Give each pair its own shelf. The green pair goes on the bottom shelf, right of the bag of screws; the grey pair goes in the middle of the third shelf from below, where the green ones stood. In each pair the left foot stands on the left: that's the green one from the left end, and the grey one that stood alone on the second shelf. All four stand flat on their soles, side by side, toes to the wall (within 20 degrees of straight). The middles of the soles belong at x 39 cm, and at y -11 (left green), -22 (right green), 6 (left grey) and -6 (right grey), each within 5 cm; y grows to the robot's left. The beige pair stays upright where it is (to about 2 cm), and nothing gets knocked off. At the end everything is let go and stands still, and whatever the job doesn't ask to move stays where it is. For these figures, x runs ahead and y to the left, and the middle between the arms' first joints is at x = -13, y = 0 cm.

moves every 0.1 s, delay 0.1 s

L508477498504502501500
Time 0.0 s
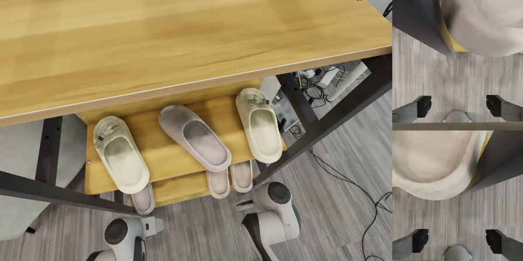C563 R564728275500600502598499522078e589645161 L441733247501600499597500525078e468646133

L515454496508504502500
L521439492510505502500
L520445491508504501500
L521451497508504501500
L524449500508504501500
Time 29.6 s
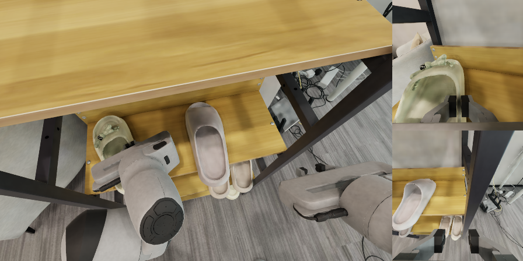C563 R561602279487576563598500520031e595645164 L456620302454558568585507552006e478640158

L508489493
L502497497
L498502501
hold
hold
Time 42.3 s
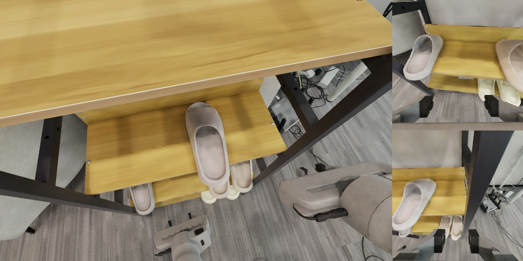C563 R561602279487576563598500520031e595645164 L480704261477573564594498535073e484665112

L485494512501497501500
L484496516502497500500
L481496520503496499500
L475499528504496500500
L477502531503496500500
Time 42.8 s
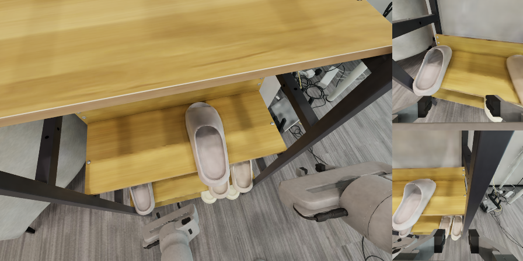C563 R561602279487576563598500520031e595645164 L469701270473570566591495542077e489660120

L483503527503497499500
L485503522503497500500
L488502518503498500500
L493502510
L495502509500499500500
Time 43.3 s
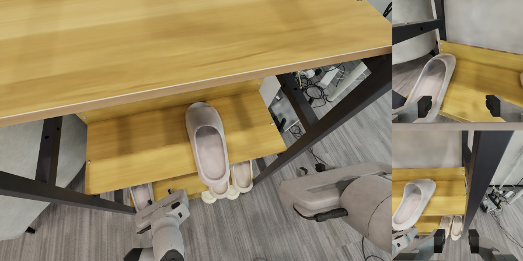C563 R561602279487576563598500520031e595645164 L462702281471567569588491546077e492652134

L495502509501499500500
L493503510
L494503509501499500500
L496502507
L496501507
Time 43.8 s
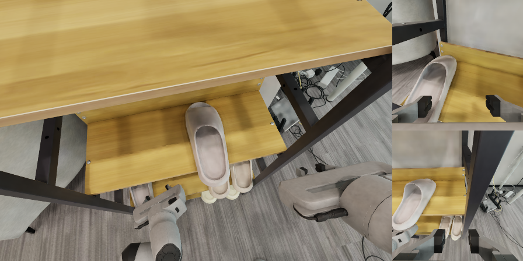C563 R561602279487576563598500520031e595645164 L460702284470565569588490547077e492650139

L495503507500499500500
L495502507
L497502505
L499502502
L500502501
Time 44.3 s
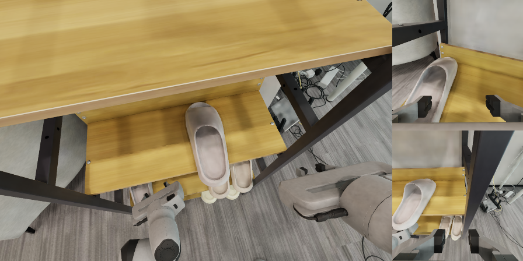C563 R561602279487576563598500520031e595645164 L458702286470565569587489548077e492649142

hold
hold
hold
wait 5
L495507508501499500500
L490514516
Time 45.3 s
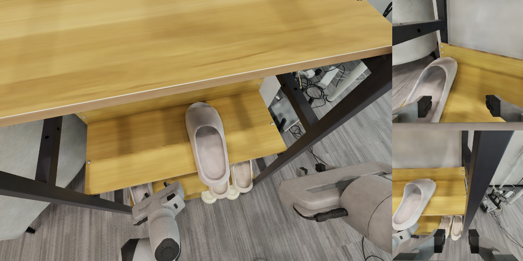C563 R561602279487576563598500520031e595645164 L458703287469565569587490549077e492648146

L486519522
L487517522
L491514518
L493513516501499500500
L494511513
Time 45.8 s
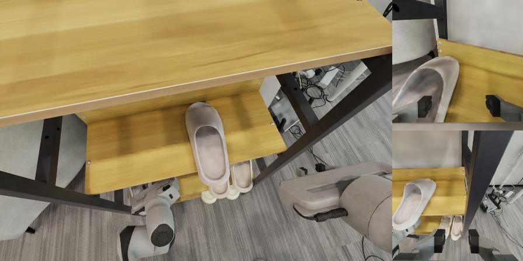C563 R561602279487576563598500520031e595645164 L452712297469565570586489549077e490644161

L494510512
L495508510
L495508510
L497505506500500501460
L499502502500500501460
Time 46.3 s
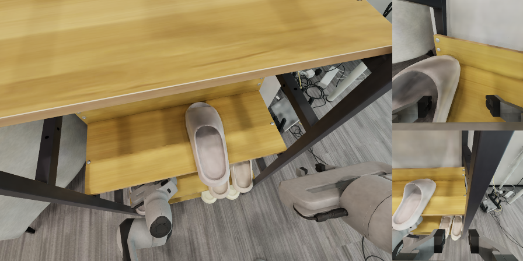C563 R561602279487576563598500520031e595645164 L449717302468564570586489549061e490643169

L501499500500500500460
L501499499500500500461
L501499499500500500483
L500500499500500500494
L500500499500500500494
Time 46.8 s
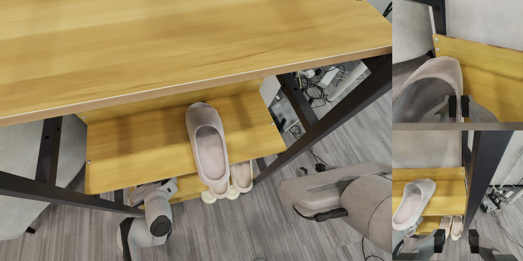C563 R561602279487576563598500520031e595645164 L449717302468564570586489549006e490643169

L500500499500500500494
L502494498
L504488497
L509483492
L512481488
L508489490
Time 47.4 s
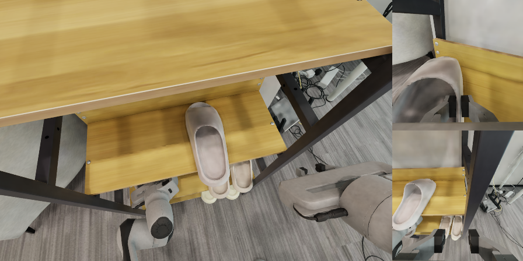C563 R561602279487576563598500520031e595645164 L453711300469564570586489549006e490644165

L501496496
L497501501
hold
hold
hold
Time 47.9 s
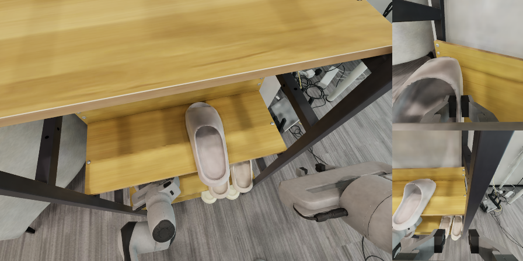C563 R561602279487576563598500520031e595645164 L453710299469564570586489549006e491645159

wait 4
L510493491500502500494
L519486483500503500494
L525482476499504500494
L523483476499504500494
L521484479500504500494
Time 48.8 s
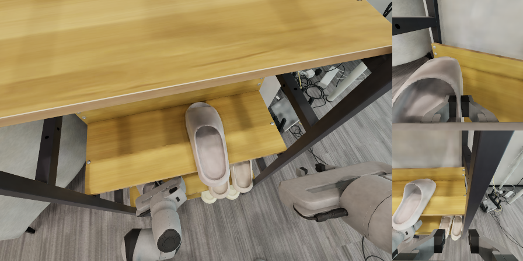C563 R561602279487576563598500520031e595645164 L462704291472564571589490544006e491647147

L520485479500504500494
L523481475500504500494
L525477473500504499494
L527471469500505499494
L527467466499505500494
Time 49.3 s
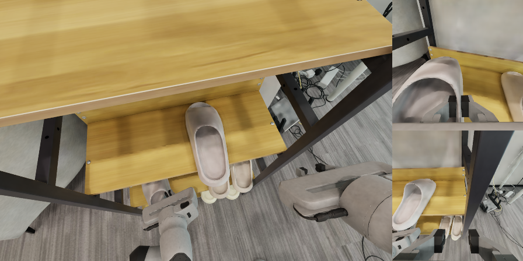C563 R561602279487576563598500520031e595645164 L475692279478564574592490537006e489655128

L525463465499505500494
L523461466499505500494
L520460468499505499494
L519460468499504499494
L519458468500504500494
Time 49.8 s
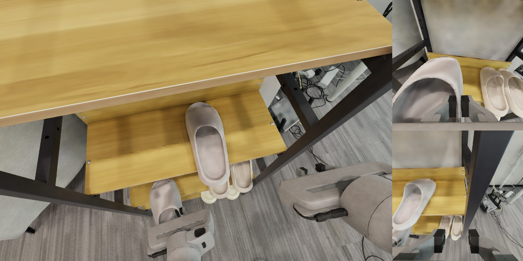C563 R561602279487576563598500520031e595645164 L488671261485564575595489528006e483666110

L519458469500504500494
L516456473499503500494
L514453476499503500494
L509448483
L506447488499501500494
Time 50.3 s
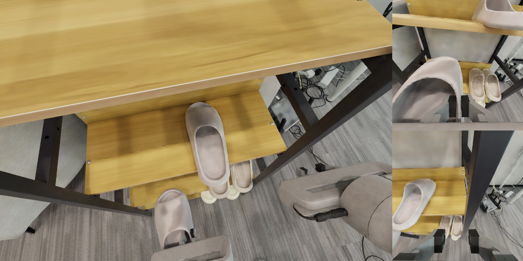C563 R561602279487576563598500520031e595645164 L497646247489564576597489522006e479669106

L502445496
L501443500
L498447509
L497451516
L494472527
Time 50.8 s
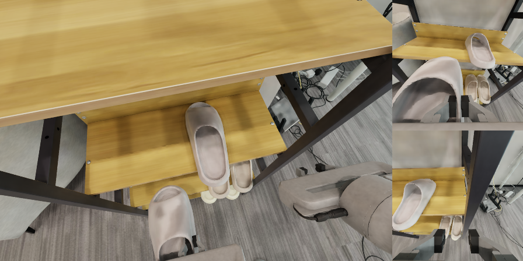C563 R561602279487576563598500520031e595645164 L498618248490564576597490522006e480659116

L492490532
L492502534
L493500534
L493500534
L493500534
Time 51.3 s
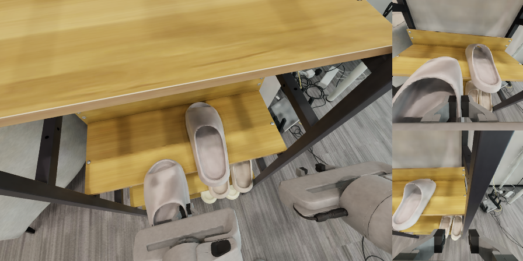C563 R561602279487576563598500520031e595645164 L494616266490565575597490522006e480650129

L492501534
L492500534
L493500534
L493500534
L493501534
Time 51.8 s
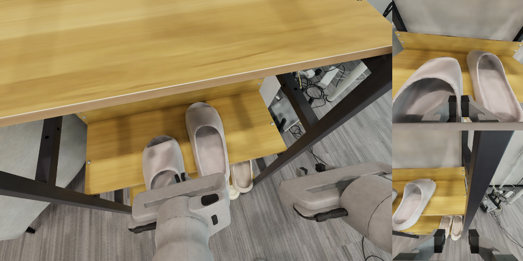C563 R561602279487576563598500520031e595645164 L491617283490565575597490522006e479644142

L493501534
L495502533
L496502528
L497502521
L497502516
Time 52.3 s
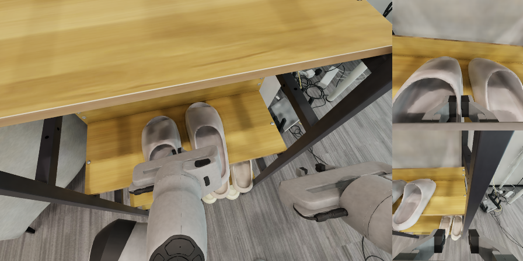C563 R561602279487576563598500520031e595645164 L488619298490565575597490522006e476641154

L498502513
L498503512
L498502510
L498502509
L499501506
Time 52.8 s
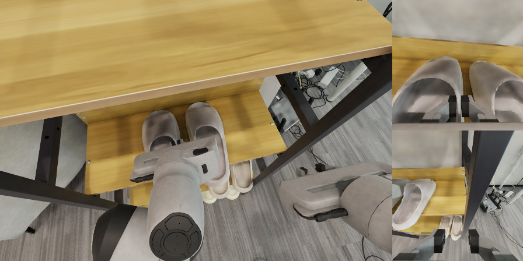C563 R561602279487576563598500520031e595645164 L488620304490565575597490522006e475640158

L499503504
L499505502
L498507503
L499506502
L499502501501500500516
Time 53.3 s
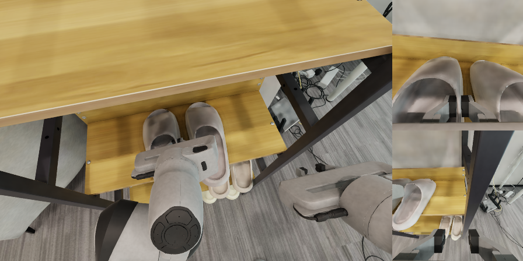C563 R561602279487576563598500520031e595645164 L487622305490565575597490522006e475640159

L499500500501500500516
L499501500500500500514
L499502500
hold
hold
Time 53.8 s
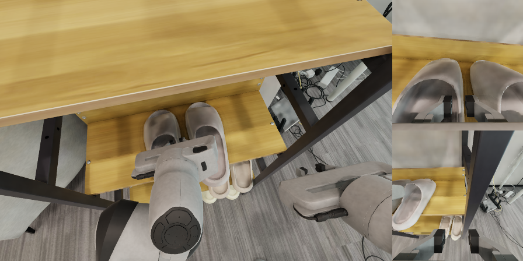C563 R561602279487576563598500520031e595645164 L487622305490565576597490521019e476640158

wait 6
L502487484
L504473468
L505465456500500500510
L506468459500500500510
L505473466500500500514
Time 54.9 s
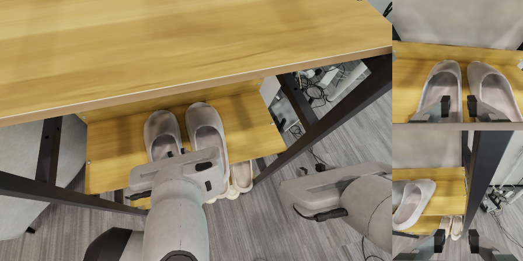C563 R561602279487576563598500520031e595645164 L489610290490564576597489521028e477641151

L505471464499500500510
L506470460499500500515
L506470461500500500509
L503484479500500500505
L500497495
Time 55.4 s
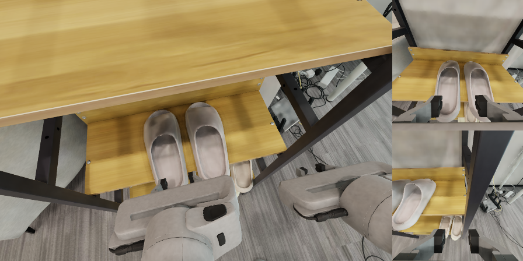C563 R561602279487576563598500520031e595645164 L492595272490564576597489522046e478643146

L499503505
L500500502
L501499498
hold
hold
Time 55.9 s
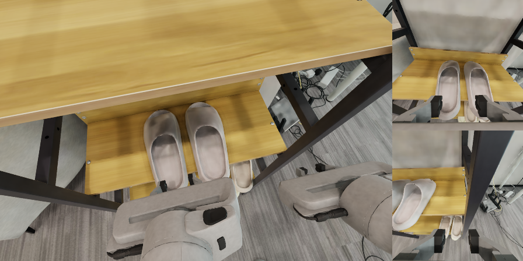C563 R561602279487576563598500520031e595645164 L492596273490564576597489521046e478643146

hold
hold
hold
hold
hold
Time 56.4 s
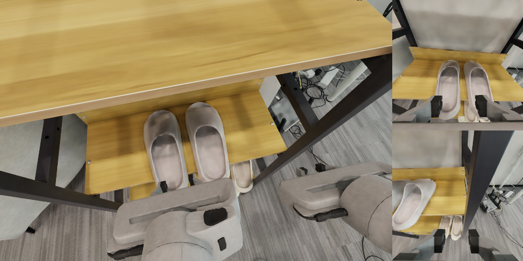C563 R561602279487576563598500520031e595645164 L492596273490564576597489521046e478643145

hold
hold
hold
hold
hold
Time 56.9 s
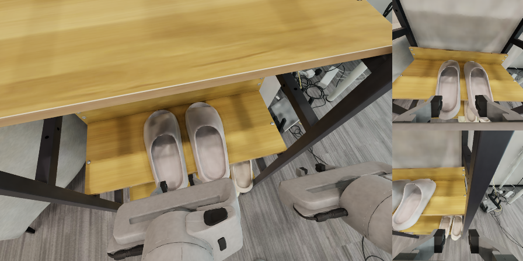C563 R561602279487576563598500520031e595645164 L492596273490564576597489522046e478643145

hold
hold
hold
hold
hold
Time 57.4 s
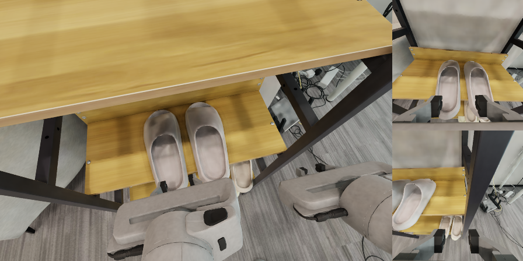C563 R561602279487576563598500520031e595645164 L492596273490564576597489522046e478643145

done
